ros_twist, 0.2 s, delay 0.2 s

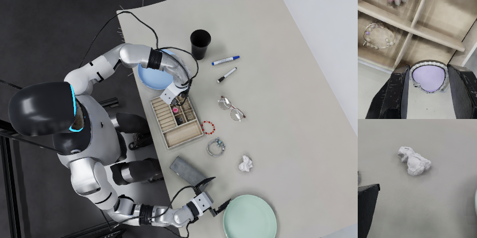R 373 -282 88, 94 29 -21, 32 -94 13, 83. L 335 115 49, -1 0 -100, -52 86 1, 28. Camera 241 -213 913, 7 25 -97, 97 -26 0

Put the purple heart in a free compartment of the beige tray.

right_twist: {linear: {x: 0.000, y: 0.000, z: 0.000}, angular: {x: 0.00, y: 0.00, z: 0.00}}
right_gripper: {position: 0.083}
left_twist: {linear: {x: -0.002, y: -0.003, z: -0.024}, angular: {x: 0.01, y: 0.00, z: 0.00}}
left_gripper: {position: 0.021}
